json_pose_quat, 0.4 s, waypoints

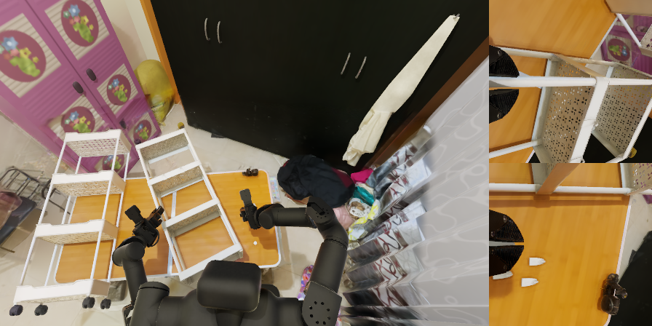R 484 -36 147, 47 17 -87, 34 -94 -1, 3. L 463 414 187, 74 5 -67, 41 -82 39, 14. Camera 26 -34 1446, 50 0 -87, 1 -100 0
{"right": {"position": [0.484, -0.036, 0.147], "rotation": [0.047, -0.952, -0.164, -0.253], "gripper": 0.003}, "left": {"position": [0.463, 0.414, 0.187], "rotation": [0.098, 0.869, 0.283, 0.394], "gripper": 0.014}}

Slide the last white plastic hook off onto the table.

{"right": {"position": [0.497, -0.046, 0.095], "rotation": [0.041, -0.950, -0.155, -0.266], "gripper": 0.000}, "left": {"position": [0.463, 0.413, 0.187], "gripper": 0.000}}
